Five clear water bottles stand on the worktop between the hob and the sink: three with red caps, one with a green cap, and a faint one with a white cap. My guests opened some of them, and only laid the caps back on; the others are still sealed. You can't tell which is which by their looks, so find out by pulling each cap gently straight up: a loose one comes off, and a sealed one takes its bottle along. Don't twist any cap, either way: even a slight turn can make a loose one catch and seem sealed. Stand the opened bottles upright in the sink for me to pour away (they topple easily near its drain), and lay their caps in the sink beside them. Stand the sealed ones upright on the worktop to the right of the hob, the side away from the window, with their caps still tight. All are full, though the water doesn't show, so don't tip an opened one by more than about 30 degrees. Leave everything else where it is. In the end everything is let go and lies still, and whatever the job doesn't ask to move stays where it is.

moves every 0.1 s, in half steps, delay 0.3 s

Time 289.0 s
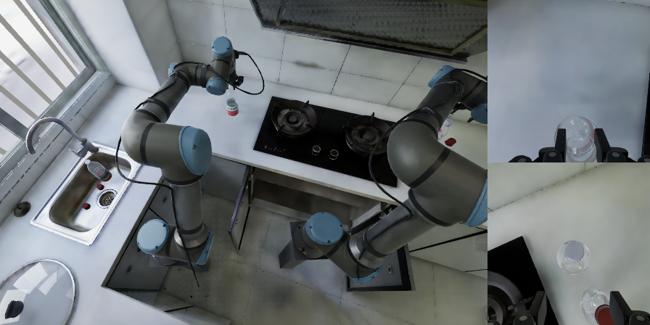C561 R717688403525593527573500431060 L482707471505593536599500488029

L500494498
L500494498
L502494500
L489492493
L475494485
L437492465502494500490
L410492453502488500490
L378488435502480500490
L366488430500478500490
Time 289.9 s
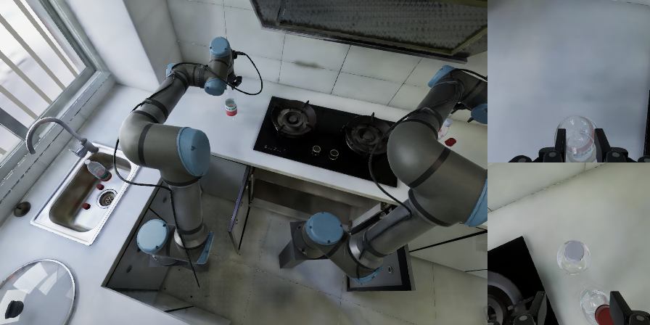C561 R717688403525593527573500431060 L478706469505593537599500488029

L357488425500474500490
L357488425500472500490
L357488425502468500490
L357490425500466500490
L357490425500464500490
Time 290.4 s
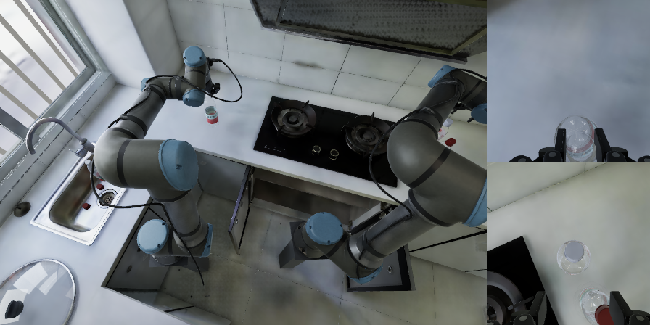C561 R717688403525593527573500431060 L448704453498593537600500506029

L359490423500464500490
L359490423502462500490
L357492423500462500490
L357492423500460500490
L357492423500460500490
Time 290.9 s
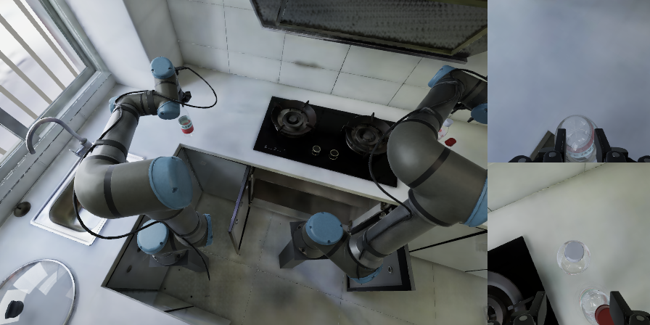C561 R717688403525593527573500431060 L416702436488593535594500533029

L359492423500460500490
L357492423500460500490
L359492423500460500490
L359492423500460500490
L359494423500462500490
